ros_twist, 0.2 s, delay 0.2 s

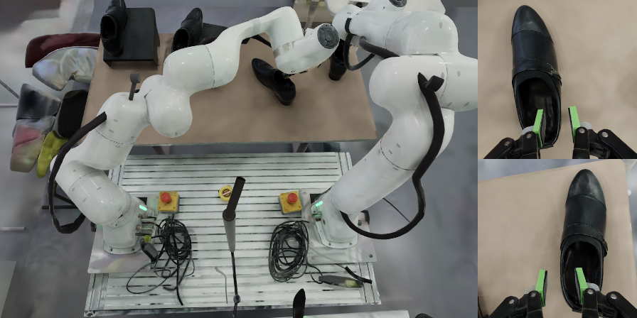R 627 -457 137, 39 11 -91, -1 -99 -12, 34. L 489 -243 133, 42 7 -90, 47 -87 15, 29. Camera -250 -1 986, 40 -3 -92, -2 -100 2

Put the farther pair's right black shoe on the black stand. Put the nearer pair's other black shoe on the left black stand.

right_twist: {linear: {x: -0.009, y: 0.004, z: -0.095}, angular: {x: 0.00, y: 0.30, z: 0.04}}
right_gripper: {position: 0.034}
left_twist: {linear: {x: 0.018, y: -0.002, z: -0.072}, angular: {x: 0.00, y: 0.00, z: 0.00}}
left_gripper: {position: 0.028}
